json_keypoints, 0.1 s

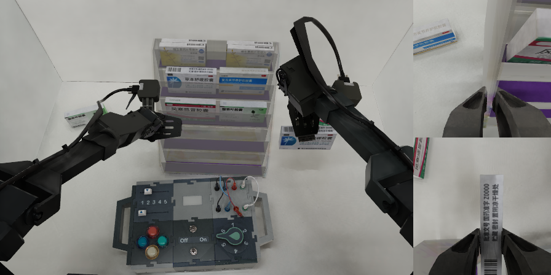R 403 -220 228, -5 -36 -93, -100 3 4, 20. L 440 154 150, 48 -2 -88, -2 -100 2, 4. Camera 14 7 862, 49 2 -87, 3 -100 0
{"right": {"points": [410.0, -176.2, 339.3, 423.4, -220.5, 226.8, 383.6, -219.1, 228.6]}, "left": {"points": [381.8, 156.7, 255.5, 439.6, 141.9, 150.6, 440.0, 165.8, 150.2]}}

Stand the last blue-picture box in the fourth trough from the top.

{"right": {"points": [397.4, -136.6, 353.3, 414.1, -177.6, 240.5, 379.3, -177.4, 240.6]}, "left": {"points": [381.0, 156.3, 254.2, 437.6, 143.7, 148.7, 437.9, 163.9, 148.4]}}
